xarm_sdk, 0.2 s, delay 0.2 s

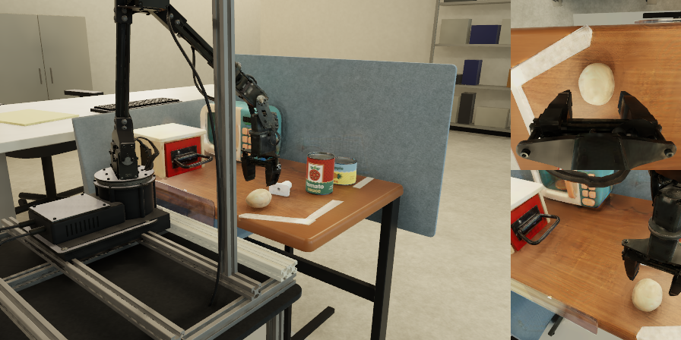R 234 -105 58, -1 -1 -100, 0 100 -1, 48. Camera -376 -651 321, 71 65 -29, 68 -74 0
arm.set_servo_cartesian([234.1, -104.9, 57.6, -179.5, -0.4, 180.0])
arm.set_gripper_position(835)

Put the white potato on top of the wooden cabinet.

arm.set_servo_cartesian([231.9, -104.5, 42.5, -179.3, 0.0, 179.8])
arm.set_gripper_position(849)
